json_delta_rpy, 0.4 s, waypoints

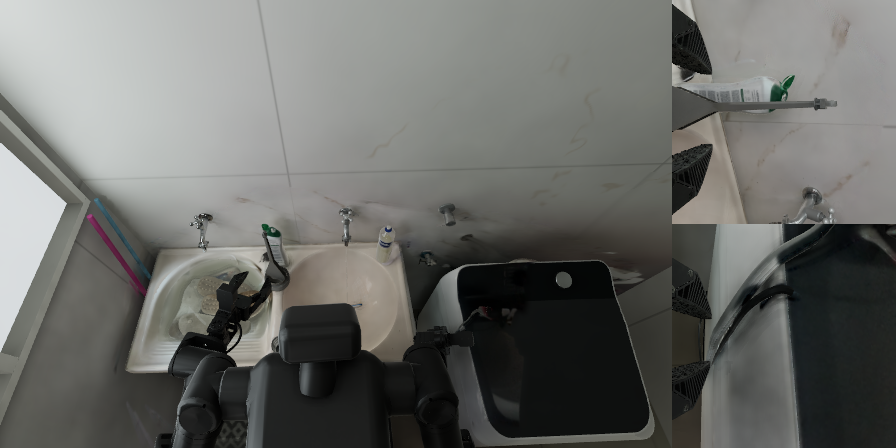R 233 -459 -51, 20 -48 -86, -97 0 -23, 40. L 390 207 249, 88 -29 -38, -31 -95 0, 66. Camera -107 -31 1334, 53 -2 -85, -4 -100 0

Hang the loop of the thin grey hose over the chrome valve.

{"right": {"position": {"x": 1.1, "y": -6.0, "z": -14.5}, "grip": 0.42}, "left": {"position": {"x": 0.1, "y": 0.0, "z": -0.1}, "grip": 0.70}}
